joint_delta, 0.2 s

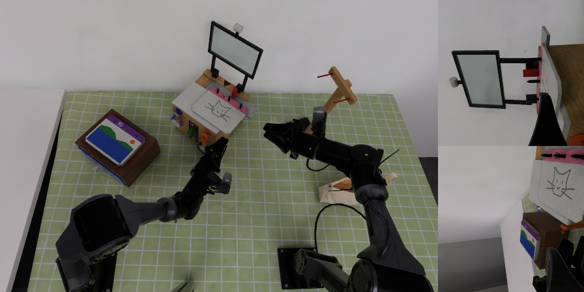R joints -14 76 -49 77 64 -18, 318 -180 274, 55 78 -32, -15 -29 -95, 23. L joints -62 113 -51 -33 -63 107, 328 -66 169, 82 -57 0, -1 -1 -100, 32. Camera -9 4 851, 44 -8 -90, -2 -100 7

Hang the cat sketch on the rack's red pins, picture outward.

R501506507519507487501 L514512481497505512501
